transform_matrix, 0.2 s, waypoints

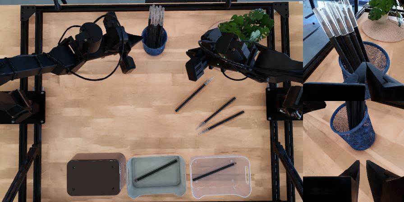R 166 -111 130, 33 67 -66, 62 -69 -38, 7. L 215 51 130, 32 -86 -41, -94 -35 0, 0. Camera -19 12 859, 4 1 -100, -2 -100 -1
right matrix: 0.710 0.621 0.332 0.166 0.286 -0.685 0.669 -0.111 0.644 -0.380 -0.664 0.130; gripper: 0.007
left matrix: 0.137 -0.938 0.318 0.215 -0.382 -0.346 -0.857 0.051 0.914 -0.004 -0.406 0.130; gripper: 0.000

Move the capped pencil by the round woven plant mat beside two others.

right matrix: 0.952 0.233 0.200 0.136 0.092 -0.838 0.538 -0.127 0.293 -0.494 -0.819 0.122; gripper: 0.017
left matrix: 0.145 -0.933 0.330 0.216 -0.374 -0.361 -0.855 0.050 0.916 0.000 -0.401 0.131
